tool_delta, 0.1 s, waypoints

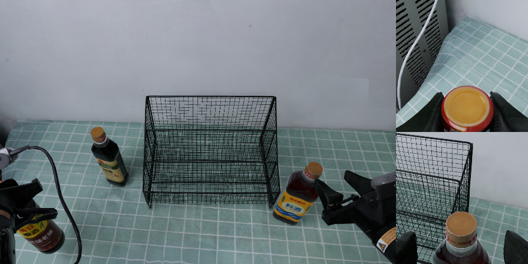R 267 499 260, -25 39 89, 96 0 27, 62. L -368 483 233, -50 55 67, 81 2 59, 29. Camera 794, 0 79 61, 100 0 0

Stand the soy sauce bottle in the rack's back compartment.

R500500501500499500501 L558503467497515500471
